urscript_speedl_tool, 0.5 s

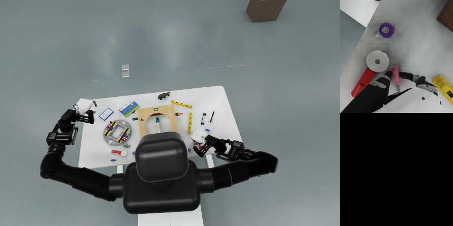R 160 1144 409, -5 100 -5, -65 1 76, 11, tips -3 147 195, -4 163 211, -19 118 166, -41 123 160, -62 131 156. L -499 977 581, 23 93 29, 13 -33 94, 30, tips 13 118 202, 14 168 216, 27 115 170, 49 119 164, 70 124 158. Camera 1151, -1 87 49, 100 1 0

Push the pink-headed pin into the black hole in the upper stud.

speedl(in_tool([0.003, 0.001, -0.047, 0.00, 0.00, 0.00]), a=5) # right
rq_move(255) # right
set_thumb([0.000, 0.000, 0.000]) # right
set_index([0.000, 0.000, 0.000]) # right
set_middle([0.000, 0.000, 0.000]) # right
set_ring([0.000, 0.000, 0.000]) # right
set_little([0.000, 0.000, 0.000]) # right
speedl(in_tool([0.000, 0.000, 0.000, 0.00, 0.00, 0.00]), a=5) # left
rq_move(178) # left
set_thumb([0.000, 0.000, 0.000]) # left
set_index([0.000, 0.000, 0.000]) # left
set_middle([0.000, 0.000, 0.000]) # left
set_ring([0.000, 0.000, 0.000]) # left
set_little([0.000, 0.000, 0.000]) # left
